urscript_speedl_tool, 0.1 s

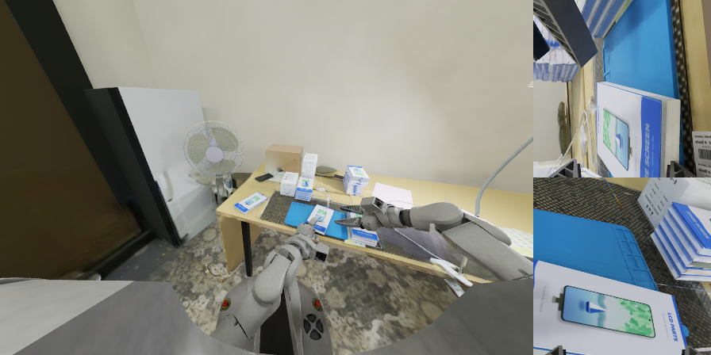R 350 484 544, -45 57 69, 57 -41 71, 69. L 223 518 516, 54 30 79, -17 95 -24, 53. Base. Camera 565, 0 46 89, 100 0 0

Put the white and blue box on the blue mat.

speedl(in_tool([0.000, 0.000, 0.000, 0.00, 0.00, 0.00]), a=5) # right
rq_move(107) # right
speedl(in_tool([-0.001, -0.042, -0.004, 0.00, 0.00, 0.00]), a=5) # left
rq_move(137) # left
set_base([0.000, 0.000, 0.00])
